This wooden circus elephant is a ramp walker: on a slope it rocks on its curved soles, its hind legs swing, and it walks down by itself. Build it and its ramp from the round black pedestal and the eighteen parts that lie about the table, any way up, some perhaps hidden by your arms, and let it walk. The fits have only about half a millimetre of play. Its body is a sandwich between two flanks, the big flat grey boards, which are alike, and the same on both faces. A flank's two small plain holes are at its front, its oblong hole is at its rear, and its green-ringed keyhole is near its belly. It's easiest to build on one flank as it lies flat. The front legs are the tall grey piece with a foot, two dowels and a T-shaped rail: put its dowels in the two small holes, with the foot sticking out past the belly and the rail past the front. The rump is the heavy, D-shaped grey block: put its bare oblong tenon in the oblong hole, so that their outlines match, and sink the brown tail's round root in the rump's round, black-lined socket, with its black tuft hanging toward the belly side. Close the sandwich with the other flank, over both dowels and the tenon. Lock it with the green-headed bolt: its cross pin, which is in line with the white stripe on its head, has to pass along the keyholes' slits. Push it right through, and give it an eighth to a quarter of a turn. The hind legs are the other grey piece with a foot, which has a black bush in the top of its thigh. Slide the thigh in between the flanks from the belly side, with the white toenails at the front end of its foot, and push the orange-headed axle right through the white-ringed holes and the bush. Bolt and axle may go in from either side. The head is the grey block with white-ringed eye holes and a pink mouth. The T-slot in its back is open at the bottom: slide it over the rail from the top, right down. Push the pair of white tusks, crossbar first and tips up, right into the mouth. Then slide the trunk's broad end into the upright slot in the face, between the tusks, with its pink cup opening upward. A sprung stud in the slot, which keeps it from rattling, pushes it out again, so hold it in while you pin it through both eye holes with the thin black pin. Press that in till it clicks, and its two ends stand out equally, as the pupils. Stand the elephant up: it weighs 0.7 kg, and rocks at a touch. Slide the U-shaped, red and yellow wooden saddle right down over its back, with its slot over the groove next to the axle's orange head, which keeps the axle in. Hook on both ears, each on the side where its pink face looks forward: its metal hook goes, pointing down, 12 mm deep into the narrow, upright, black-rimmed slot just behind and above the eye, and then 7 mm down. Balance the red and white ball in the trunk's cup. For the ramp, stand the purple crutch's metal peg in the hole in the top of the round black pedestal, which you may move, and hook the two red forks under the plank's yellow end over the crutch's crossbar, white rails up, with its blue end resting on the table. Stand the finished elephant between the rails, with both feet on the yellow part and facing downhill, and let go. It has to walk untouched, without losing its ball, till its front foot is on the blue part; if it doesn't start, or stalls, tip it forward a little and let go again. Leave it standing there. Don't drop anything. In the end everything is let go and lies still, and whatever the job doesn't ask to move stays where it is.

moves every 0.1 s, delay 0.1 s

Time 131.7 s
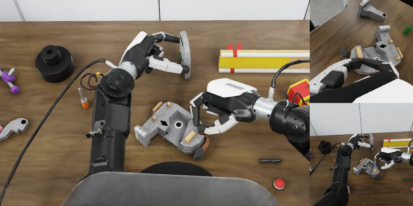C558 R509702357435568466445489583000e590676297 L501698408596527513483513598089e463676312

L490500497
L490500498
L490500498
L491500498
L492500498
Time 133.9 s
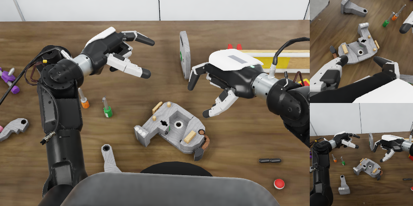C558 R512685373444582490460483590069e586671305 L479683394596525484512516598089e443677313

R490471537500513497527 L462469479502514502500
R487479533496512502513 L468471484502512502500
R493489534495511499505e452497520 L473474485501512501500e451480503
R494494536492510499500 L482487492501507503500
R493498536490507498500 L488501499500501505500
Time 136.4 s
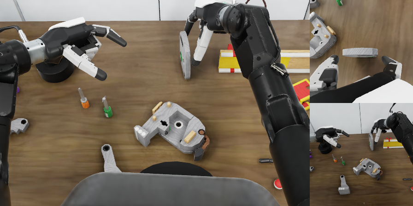C558 R509692408453586478486517597093e544653329 L465671385590527465533514593089e413666315

hold
hold
hold
R498505499
R496508498
R495510497
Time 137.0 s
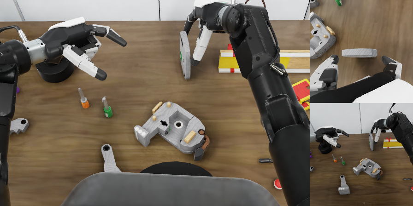C558 R508692409453586479486516598093e543654329 L465671385590527465533514593090e413666315

R496511496
R498510497
R498509497
R497509497
R497510497
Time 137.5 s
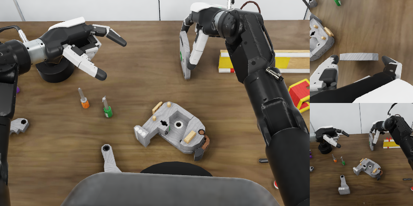C558 R506695408453586479485516598094e542655328 L465671385590527465533514593090e413666315

R498508497
R500505498499499499486
R501504499499499499486
R501503499499500500494
hold
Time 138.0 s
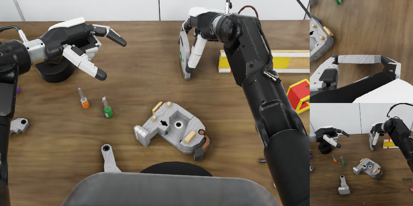C558 R505698407453586477485517597087e541656328 L465671385590527465533514593090e413666315

hold
hold
R500500500500500500490
R500500500500500500490
hold
hold
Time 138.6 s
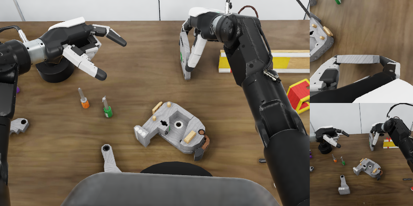C558 R505698407453586477485517597078e541656328 L465671385590527465533514593090e413666315

hold
hold
R500500500500500500487
R500500500500500500487
R500500500500500500488
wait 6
R500486499501499500490
R500471498502498499490
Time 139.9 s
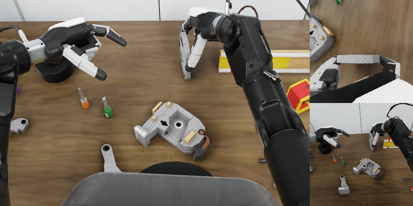C558 R505697407454586477484518597078e542657327 L465671385590527465533514593090e413666315

R500472495508493498490
R500480492514489497490
R501492487516487496490
R502501483515486496490
R503503483514486495490
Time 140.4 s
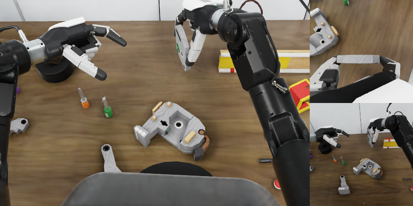C558 R504688404460591486470502595078e547662324 L465671385590527465533514593090e413666315

R503502485515487495490
R502501486516487496490
R502501485515486496490
R503502485515486496490
R503502486515487496490
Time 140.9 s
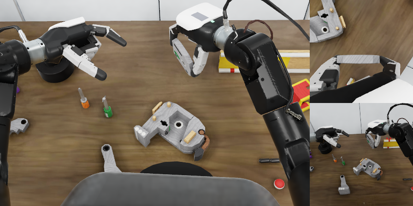C558 R504688396469595502446481582078e556672317 L465671385590527465533514593090e413666315

R502502485515487496490
R502502485515487495490e531502491
R502502485515486495490e535498493
R504504485515486494490
R503503485515486495490
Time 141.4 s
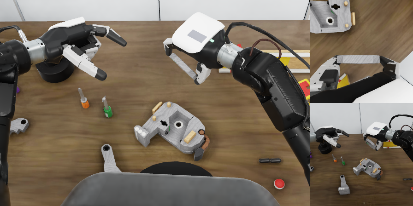C558 R504687390473594520427467560078e567674313 L465671385590527465533514593090e413666315

R502504485515486496490e528494494
R501504485515486496490e530490496
R503505486515487494490
R502502486515486494490
R500501485515486496490
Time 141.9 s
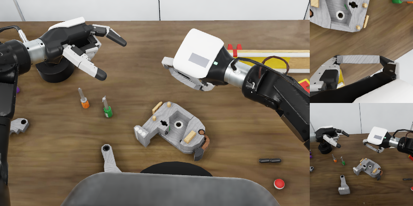C558 R503689384474589538414461532078e578671310 L465671385590527465533514593090e413666315

R501503485515486496490e521485500
R501503485515486496490e521483501
R502503486515486495490
R501502487515486495490
R500501487515486496490
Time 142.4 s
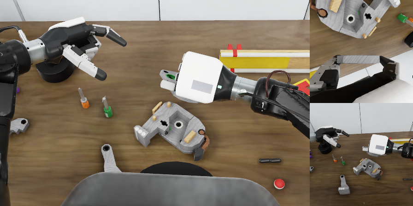C558 R503690378469580551407463503078e585667309 L465671385590527465533514593090e413666315

R500502486515486496490e512481505
R500503487515487496490e512478507
R502504488516487494490
R501503488515486495490
R500502488514486496490
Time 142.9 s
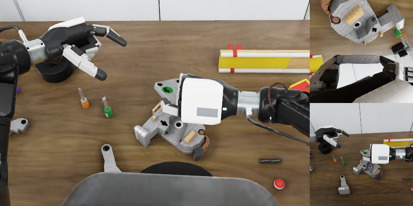C558 R502692371461568562408474472078e589661311 L465671385590527465533514593090e413666315

R500502489515487497490e503485506
R501503489515487497490e503485507
R501505488516486495490
R501505489515487495490
R500502494509492498490
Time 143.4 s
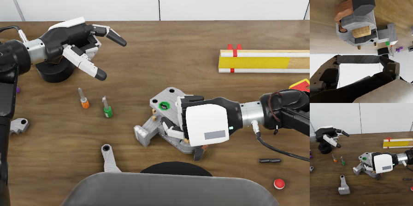C558 R501694364450555567416490446078e590657312 L465671385590527465533514593090e413666315

R500503497505496499490
R500505498505497499490
R500506498505496499490
R500507497504496499490
R499507497504497500490
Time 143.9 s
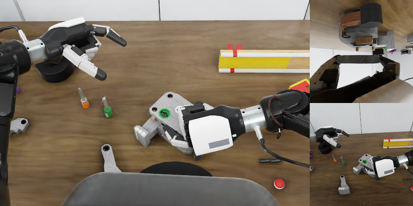C558 R501697362446550568421499438078e590657313 L465671385590527465533514593090e413666315

R499504498503498500490
R499505499
R500505500
R500503500
hold
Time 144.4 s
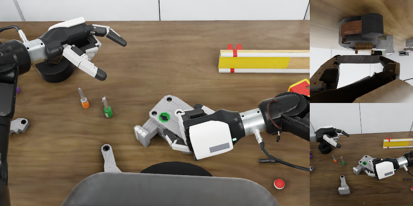C558 R501699361445549568422501437078e589658313 L465671385590527465533514593090e413666315

hold
hold
R498502501
R497504502499501500490
R498503501
hold
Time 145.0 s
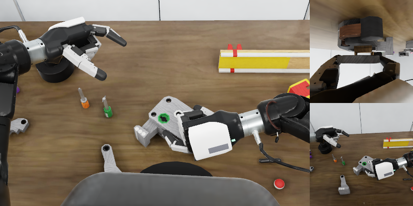C558 R500700361445549568423501437078e588658313 L465671385590527465533514593090e413666315

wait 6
R500501502
R500502502
R500504501
R500506499
R499505498
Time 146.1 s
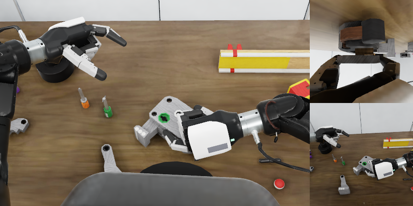C558 R501701362446550568422500438078e588659313 L465671385590527465533514593090e413666315

R499503498
R500502499
R500500499
hold
hold
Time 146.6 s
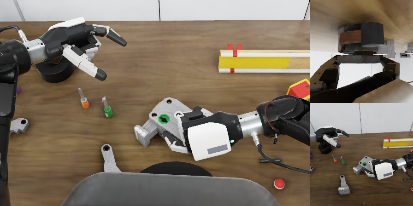C558 R501702362446550568422500438078e587660313 L465671385590527465533514593090e413666315

hold
R500503500
R500506500
R499509499
R500507499
R500503499
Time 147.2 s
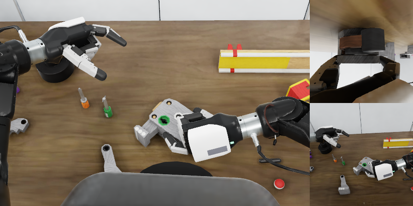C558 R501704362446549568422500438078e587661313 L465671385590527465533514593090e413666315

hold
R500502499
R500502499
R500502499
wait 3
R499501500501500500526
R500501500501500500526
R500501499500500500513
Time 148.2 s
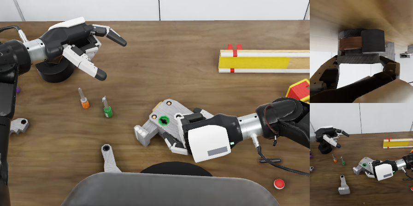C558 R501704362445549568422501437088e587661312 L465671385590527465533514593090e413666315

R500499500500500500505
hold
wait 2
R508492492
R516485483
R514488486
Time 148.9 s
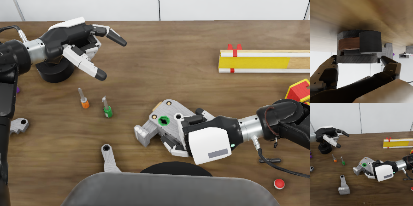C558 R502702359445548568422501437090e589660311 L465671385590527465533514593090e413666315

R507495494
hold
hold
hold
hold
